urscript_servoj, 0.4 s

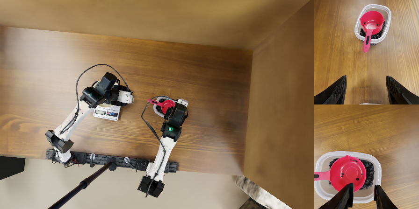R joints -16 83 68 -49 0 3, 335 -347 172, 43 -13 -89, -32 -95 -2, 23. L joints -32 121 117 -59 34 54, 375 -97 216, 2 -68 -73, -100 5 -8, 50. Camera 271 -250 1342, 7 1 -100, 10 -99 0
servoj([-0.2796, 1.4470, 1.1898, -0.8556, 0.0074, 0.0510]) # right
rq_move(192) # right
servoj([-0.5567, 2.1098, 2.0424, -1.0332, 0.5978, 0.9422]) # left
rq_move(115) # left

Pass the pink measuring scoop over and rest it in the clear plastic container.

servoj([-0.2769, 1.4033, 1.1988, -0.8559, 0.0114, 0.0521]) # right
rq_move(189) # right
